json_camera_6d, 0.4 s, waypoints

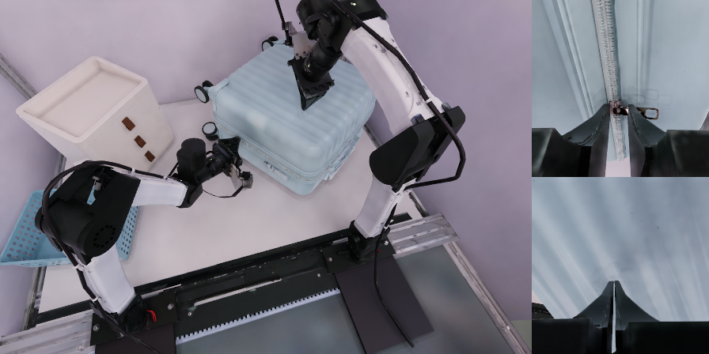R 101 -194 644, -22 17 96, 89 -37 27, 0. L -89 -106 767, 70 -45 55, -18 64 75, 13. Camera 720, 0 -53 -85
{"right": {"position": [0.101, -0.194, 0.644], "rotation": [-0.399, -0.914, 0.065, 0.889, -0.369, 0.272], "gripper": 0.000}, "left": {"position": [-0.089, -0.106, 0.767], "rotation": [0.686, 0.629, -0.367, -0.183, 0.637, 0.749], "gripper": 0.013}}

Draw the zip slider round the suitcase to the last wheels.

{"right": {"position": [0.101, -0.194, 0.644], "rotation": [-0.400, -0.914, 0.067, 0.889, -0.369, 0.272], "gripper": 0.000}, "left": {"position": [-0.178, -0.152, 0.796], "rotation": [0.797, 0.550, -0.249, -0.206, 0.636, 0.744], "gripper": 0.000}}
